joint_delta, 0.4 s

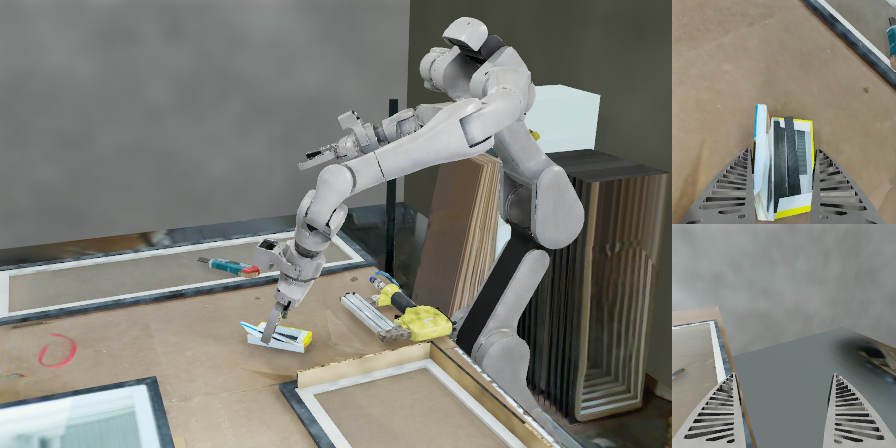R joints -131 -1 32 -163 40 -15 -21, 286 -481 208, 81 -45 -38, -48 -87 0, 119. L joints -42 53 115 -73 -76 41 -35, 600 240 49, 18 -41 -90, -66 -73 20, 81. Camera 998 1674 828, -33 -88 -34, -94 35 0

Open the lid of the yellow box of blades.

R500500500500500500500499 L491533476424486532557501
